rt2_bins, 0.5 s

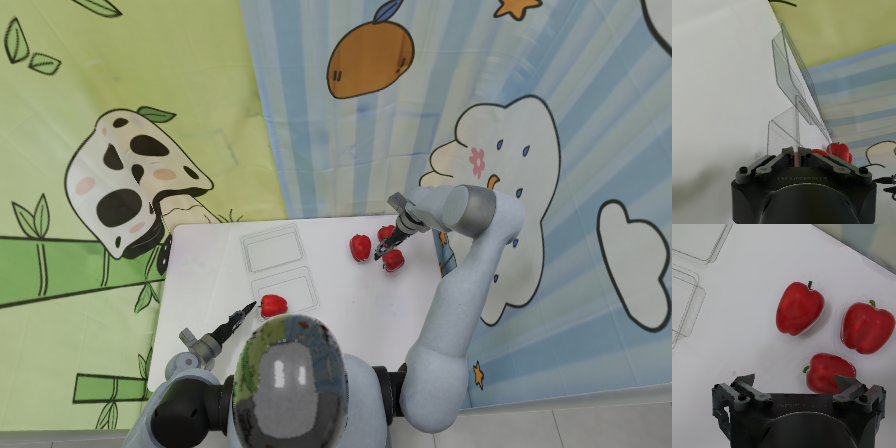R 460 -244 145, -5 25 -97, 59 -78 -23, 97. L 334 208 56, 74 -58 -34, 11 -41 91, 7. Camera -44 -47 1294, 48 -3 -88, -5 -100 0

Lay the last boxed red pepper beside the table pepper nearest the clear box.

0 110 182 129 137 111 173 9 128 128 128 128 128 128 255
